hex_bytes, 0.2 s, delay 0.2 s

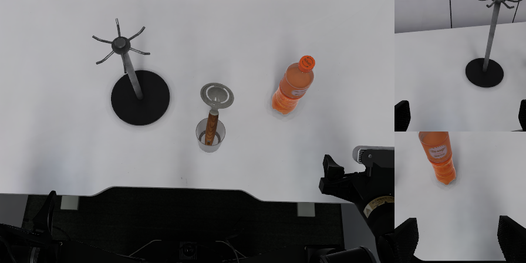R 270 701 146, -3 72 69, 100 6 -2, 70. L -295 674 89, 19 45 87, 98 -2 -21, 99. Camera 971, 0 96 28, 100 0 0

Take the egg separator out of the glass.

8686F68F780E78B8056B5800800800800800800000
